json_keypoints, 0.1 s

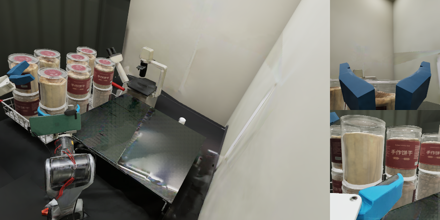R 244 44 259, 57 81 13, 82 -58 1, 120. L 212 164 395, 70 -40 58, -50 -87 0, 119. Camera -252 -529 800, 84 21 -51, 39 -87 29
{"right": {"points": [175.9, -53.9, 244.2, 187.1, 83.8, 258.7, 301.6, 3.3, 259.8]}, "left": {"points": [127.7, 212.6, 324.5, 177.2, 103.6, 394.7, 246.8, 224.3, 394.6]}}

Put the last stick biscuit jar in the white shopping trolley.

{"right": {"points": [173.7, -52.8, 240.5, 183.7, 85.2, 253.9, 299.1, 5.6, 253.9]}, "left": {"points": [126.7, 215.7, 327.4, 176.0, 106.9, 398.4, 244.2, 229.4, 400.3]}}
